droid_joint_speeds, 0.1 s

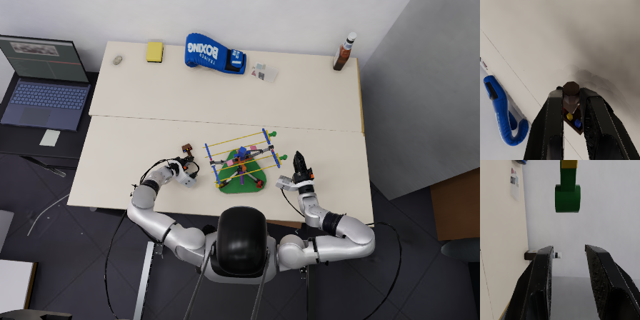R joints -125 -98 143 -54 19 40 -43, 317 -170 220, 97 23 -4, 4 1 100, 26. L joints -71 75 -104 18 22 -18 11, 350 223 26, 62 -39 -68, -38 61 -70, 12. Camera -13 14 1079, 33 1 -94, 6 -100 1

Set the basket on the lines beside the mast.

[0.00, 0.00, 0.00, 0.00, 0.00, 0.00, 0.00, 0.67, -0.14, 0.21, 0.03, -0.22, -0.03, -0.07, -0.15, 1.00]
